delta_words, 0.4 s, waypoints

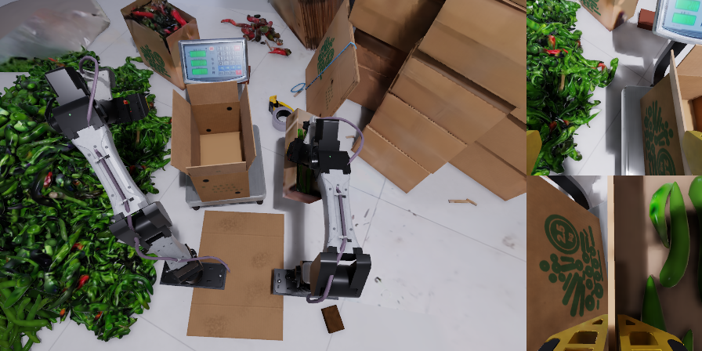R 106 732 463, -36 72 59, 88 47 -3, 3. L -371 602 513, 1 68 74, 98 -15 12, 94. Camera 1073, 2 89 46, 100 -2 0

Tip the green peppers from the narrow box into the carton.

R left 48 up 100 away 13 tipnear 1 tipleft 13 close 3 L right 0 tipaway 0
